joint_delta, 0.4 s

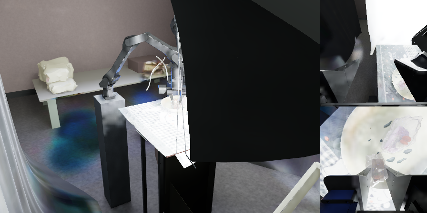R joints 36 125 99 -66 0 -114, 333 -5 37, -2 -1 -100, 50 87 -2, 22. L joints 1 69 74 -43 1 0, 355 250 295, 79 -1 -61, -1 -100 2, 86. Camera 1393 -681 570, -80 44 -40, 48 88 0

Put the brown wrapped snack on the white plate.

R500500500499500500528
